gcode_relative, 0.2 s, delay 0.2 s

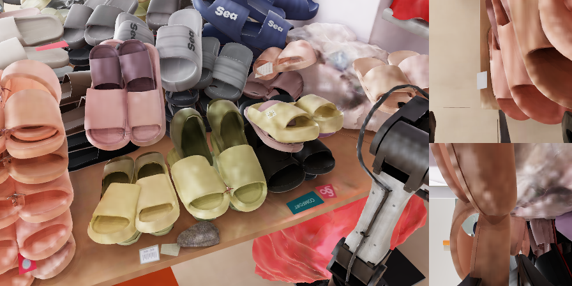R 260 -609 219, 97 -25 6, 5 -2 -100, 24. L 277 357 302, 45 -1 -89, 2 -100 3, 98. Camera -255 59 729, 71 -27 -65, -35 -94 0

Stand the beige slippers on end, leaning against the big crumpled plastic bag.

T1 G91 G1 X-0.1 Y0.2 Z-0.4 A0.0 B0.0 C0.0 S0.0
